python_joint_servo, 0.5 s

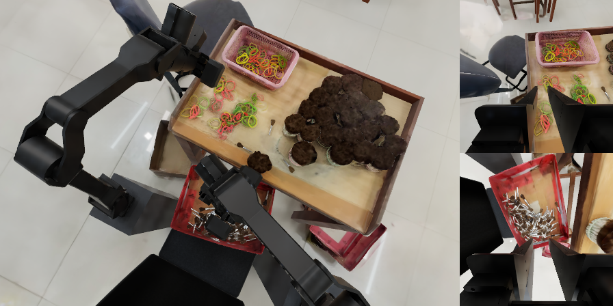R joints 65 110 83 -65 0 -18, 144 4 218, -1 -3 -100, 99 -11 -1, 26. L joints -6 98 78 -33 1 0, 450 258 307, 59 -8 -80, -12 -99 1, 17. Camera 106 10 921, 22 9 -97, 44 -90 1
right.servo_j([1.140, 1.912, 1.440, -1.132, 0.005, -0.316])
right.gripper.move(0.026)
left.servo_j([-0.108, 1.715, 1.364, -0.575, 0.013, 0.004])
left.gripper.move(0.017)

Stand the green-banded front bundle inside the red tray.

right.servo_j([0.850, 2.149, 1.888, -1.337, 0.007, -0.562])
right.gripper.move(0.081)
